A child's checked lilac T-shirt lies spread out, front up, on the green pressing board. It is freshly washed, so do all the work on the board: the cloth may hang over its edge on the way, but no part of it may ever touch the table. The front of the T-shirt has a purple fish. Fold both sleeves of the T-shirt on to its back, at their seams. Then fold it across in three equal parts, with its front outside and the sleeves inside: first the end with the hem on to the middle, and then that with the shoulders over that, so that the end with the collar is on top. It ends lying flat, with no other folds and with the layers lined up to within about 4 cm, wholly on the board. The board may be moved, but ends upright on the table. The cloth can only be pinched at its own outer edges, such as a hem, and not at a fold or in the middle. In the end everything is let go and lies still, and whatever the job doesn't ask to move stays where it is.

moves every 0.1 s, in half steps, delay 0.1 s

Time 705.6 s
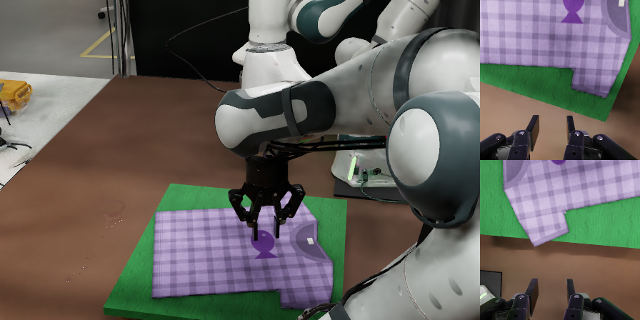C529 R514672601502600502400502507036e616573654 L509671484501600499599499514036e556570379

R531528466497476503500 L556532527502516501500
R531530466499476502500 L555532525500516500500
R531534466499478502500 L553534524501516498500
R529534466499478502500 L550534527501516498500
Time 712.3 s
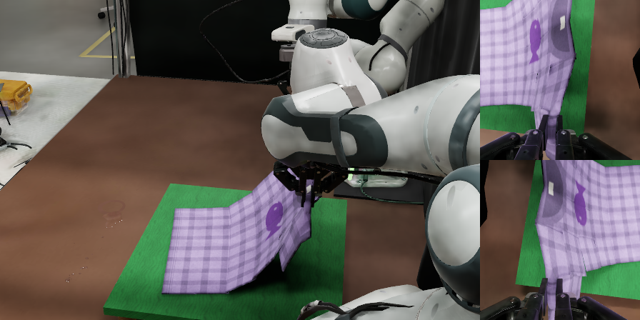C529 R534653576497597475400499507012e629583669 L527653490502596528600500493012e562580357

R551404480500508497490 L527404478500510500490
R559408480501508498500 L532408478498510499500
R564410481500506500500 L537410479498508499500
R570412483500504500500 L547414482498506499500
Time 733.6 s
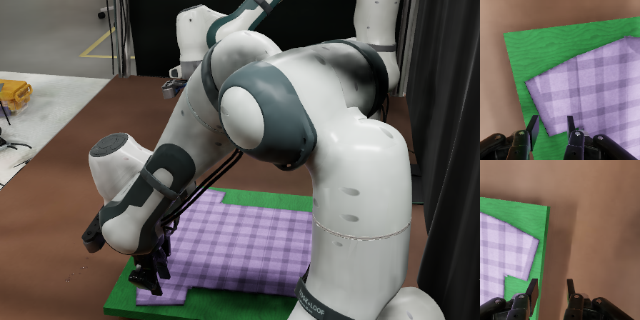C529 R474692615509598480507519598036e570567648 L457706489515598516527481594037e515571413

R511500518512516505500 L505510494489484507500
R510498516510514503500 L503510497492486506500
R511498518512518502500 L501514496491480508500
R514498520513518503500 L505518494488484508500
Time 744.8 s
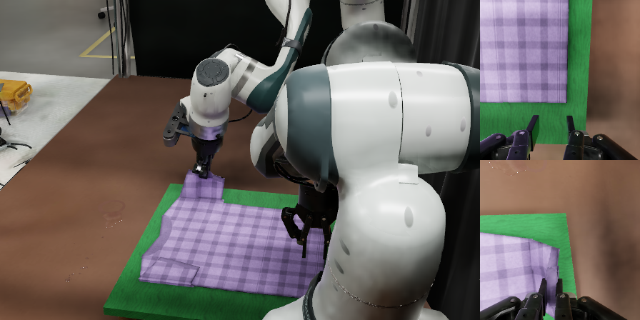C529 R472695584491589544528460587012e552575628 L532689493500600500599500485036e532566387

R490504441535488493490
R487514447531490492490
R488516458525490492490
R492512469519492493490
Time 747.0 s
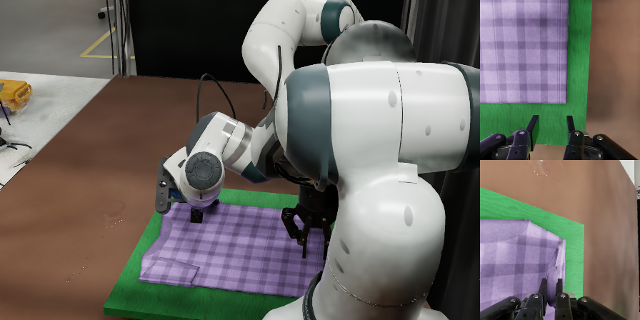C529 R469702564491565575508425566017e536602601 L533689493500600500599500484036e532566388

R544466482488476487515 L509516508
R562468492483470486505 L508514506
R567480499485470484500 L508516506
R567500502485470484500 L506516505
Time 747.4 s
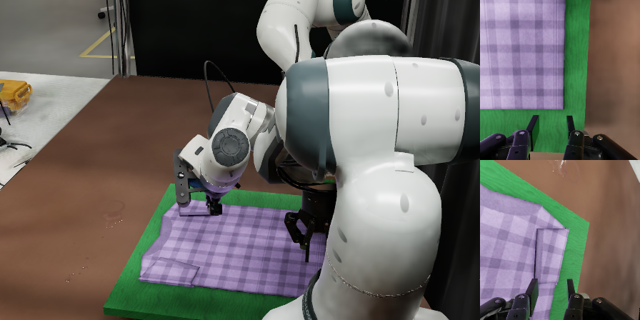C529 R478696560484572568488431571036e542592607 L534693495501600500599499484036e532566392

R568500500485472484500 L506516505
R568494503486472486500 L506516505
R567496502486472486500 L508518506
R568504500485470484500 L506518505
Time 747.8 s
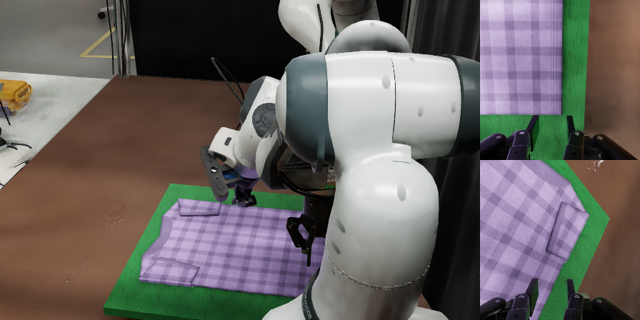C529 R493695560480580556465441572036e551580616 L535697496500600500599499484036e533566396

R568504503485470484500 L506516505
R570502504485472484500 L505516504
R570504501485472484500 L506518505
R567508502485472484500 L505518504
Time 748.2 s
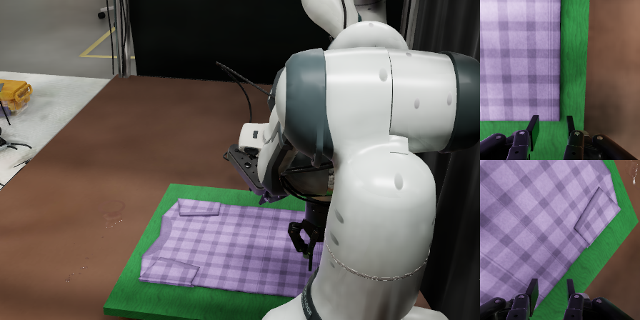C529 R507696559479588542442454567036e563572625 L536700497500600500599499484036e533566399

R567510505486472486500 L505518504
R570510504486472486500 L503516503
R570510501485470484500 L505518504
R567514502485470484500 L503518503
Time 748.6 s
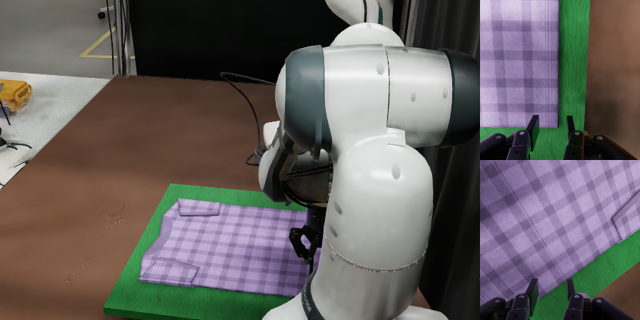C529 R521698559481594529424468556036e574568632 L537704497501600500599499484036e533567403

R567516505485472484500 L503518503
R568520503485472484500 L502518501
R567522502485472484500 L502518501
R537514503492484491500 L503512500
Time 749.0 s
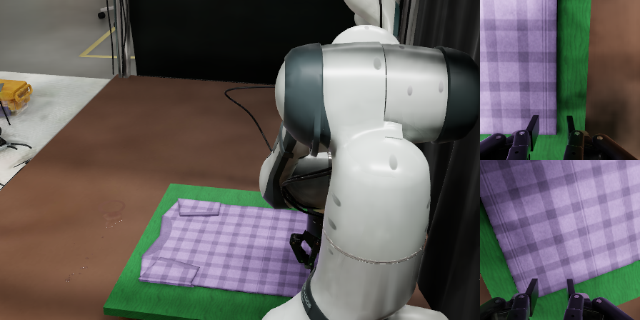C529 R536701559488598515410483540036e583567639 L538708498501600500599499484036e533567406

R527516502494486492500 L500510500
R528520498492482491500 L500508500
R538526501489484491500 L500512500
R521514503494492495500 L500508500
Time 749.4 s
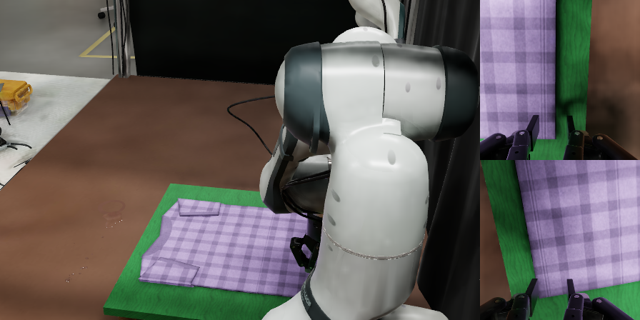C529 R543705559493599508405491529036e585566640 L538710498501600500599499485036e533568408

R508510499495492496500 L500504500
R507516498495490493500 L498504499
R510522501494492495500 L498506499
R507518501495494496500 L500506500
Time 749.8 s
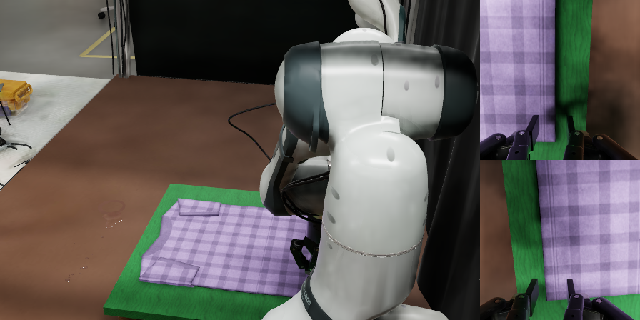C529 R546709559496600504403496523036e585566640 L538711498501600500599499485036e533568410

R507512498497494497500 L500504500
R507514498497494495500 L500504500
R506516500495494496500 L500504500
R506514500495494496500 L500504500
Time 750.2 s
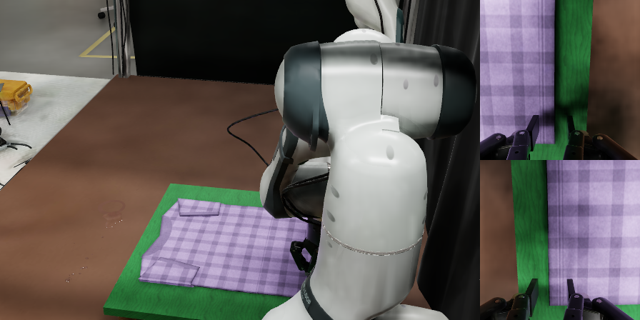C529 R547712559499600502402499518036e583566639 L538712498501600500599499485036e533568411

R506506500
hold
hold
hold
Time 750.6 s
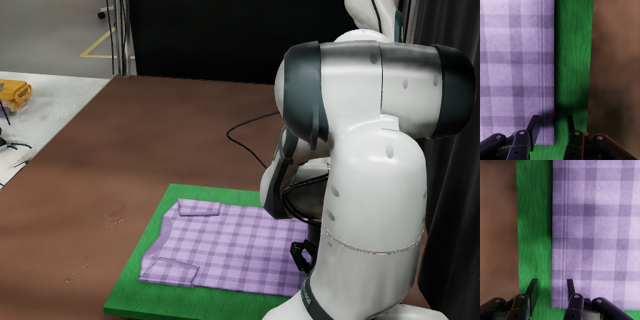C529 R548713559500600500401500516036e583567638 L538713498501600500599499485036e533568411

R497502500500502500464 L497502500499502502464
R494506500500504500464 L496506499500502500464
R494506500500502500467 L497506500500502500467
R496504499500500500477 L500502500500502500477
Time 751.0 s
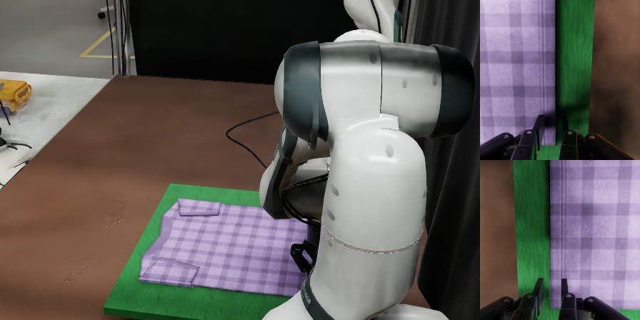C529 R548713559500600500402500518018e582567638 L537713498500600500599500484019e533568411

R498500499500500500487 L501500498500500500486
R500500500500500500488 L500500500500500500488
R499500502502500501488 L500500500500500500488
R499500502502500501488 L500500500500500500488
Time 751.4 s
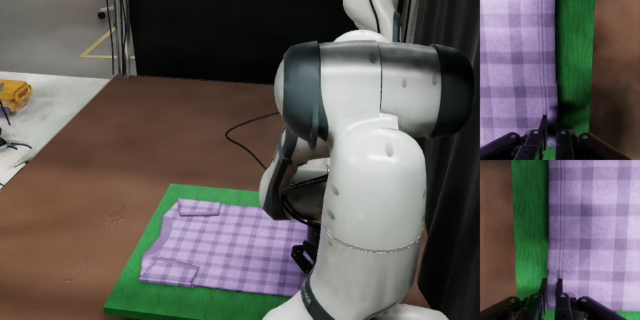C529 R547713559500600500402500518012e582567638 L538714498500600500599500484012e533568411

R493456502498500490490 L494454500498500490490
R489412501497500479490 L489410501497500479490
R475384505496500473490 L472382502496502473490
R468396507498498475490 L463396500495502475490
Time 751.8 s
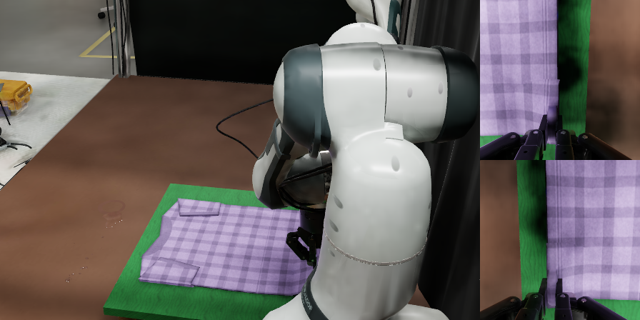C529 R545702560509600499402509518012e586566643 L535702499509600499598491484012e532567405

R447420510498498475490 L449422507495500475490
R434424510498498472490 L440424512496500473490
R434442510498498477490 L436440511497500476490
R438462508498500480490 L443458509497502479490
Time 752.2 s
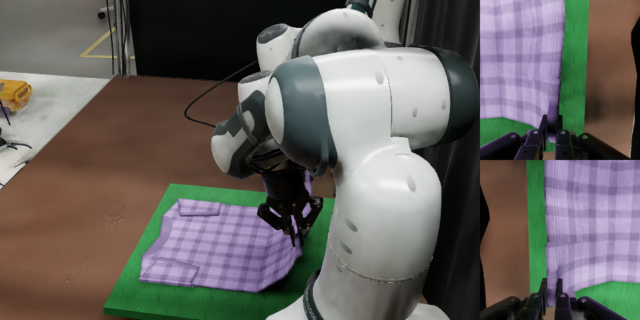C529 R533684562527596497405528517012e585566647 L523684500527596496595473485012e529566398

R445474509499500483490 L447472513497502482490
R440476509497498482490 L441480513497500482490
R433482508497498482490 L434482512497500482490
R433490508500498482490 L434488512496500480490
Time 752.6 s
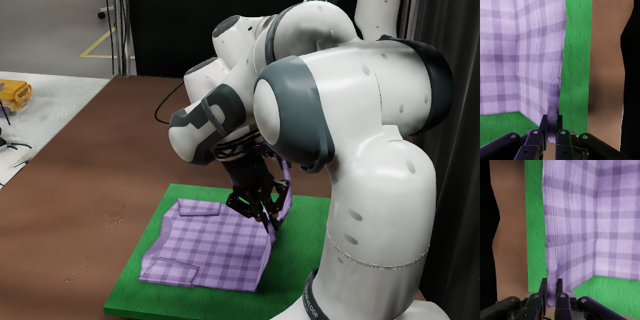C529 R521678564540592495410540516012e574567642 L510679502539592494591460485012e526567404

R433500508500498482490 L436498514496500480490
R434504510497498482490 L437504515497500482490
R433510511497500482490 L436510514500500482490
R435518508497500482490 L439516513498502480490
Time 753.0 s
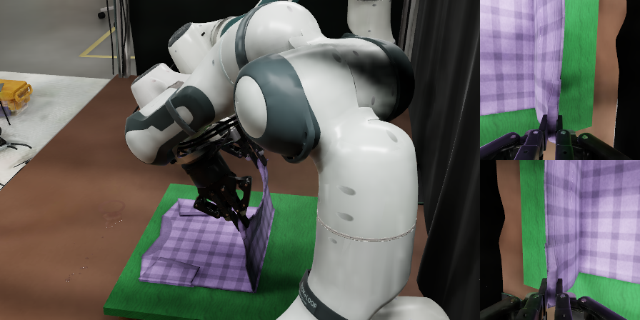C529 R506679566552585494416552515012e559571635 L496679504551586493585449487012e519571416

R437524507499498483490 L441524513497502482490
R439530506499498483490 L442530516497500482490
R447538507497498482490 L449538514497500482490
R454544505497500482490 L453542509497500482490
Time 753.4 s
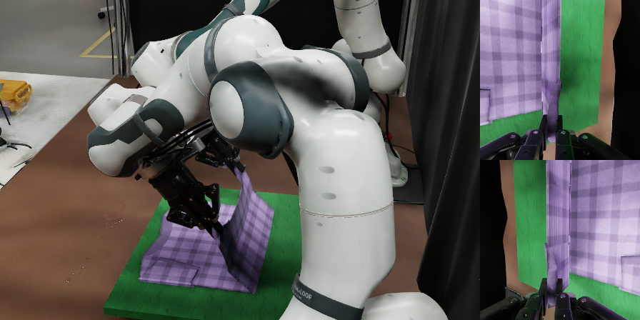C529 R494685568562578493423562513012e543579629 L483686506562578491577438488012e511579430

R459546505497500485490 L463544510499500483490
R473526501498498490490 L478526510499500489490
R486520501498498493490 L489520507499500492490
R493522499499500492490 L495520506499502492490
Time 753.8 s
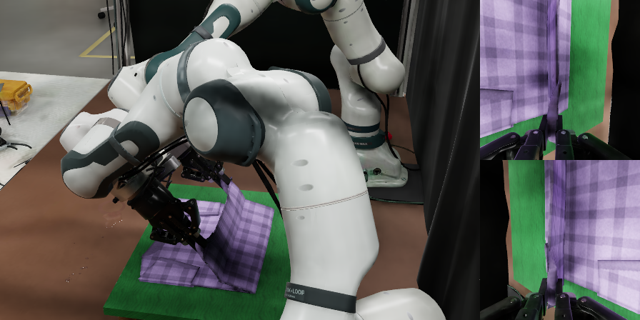C529 R486694569570571491430570511012e531589626 L476694507569571490571430490012e502589439

R492532501498500490490 L493530505501500490490
R489528501498500493490 L490526505499500492490
R492514501500500494490 L495512503500500494490
R497506500 L496506505
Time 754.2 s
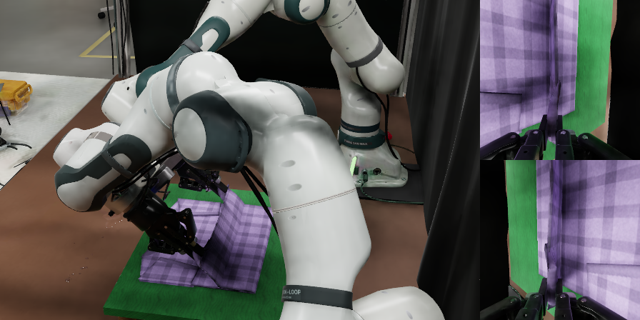C529 R485700570573567490433574511012e526594624 L475700508573567489567426490012e498594442

R496512499498500496490 L497510503501500496490
R496514499 L497512503500500494490
R496512499500500497490 L496512505500500494490
R496510499501500496490 L496510505
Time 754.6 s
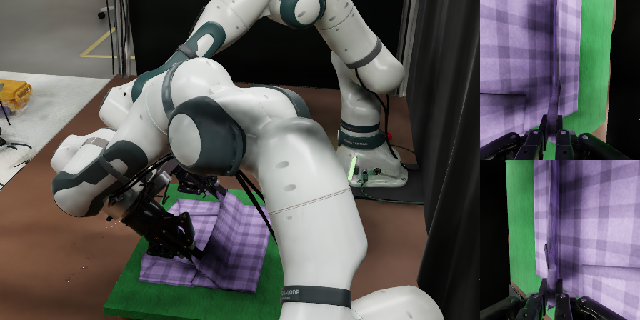C529 R484702570575565490435576510012e524597624 L474703508575565488565424491012e496596444

R497506500 L499504504
L500498503
R500496500 L500496503
R501496498
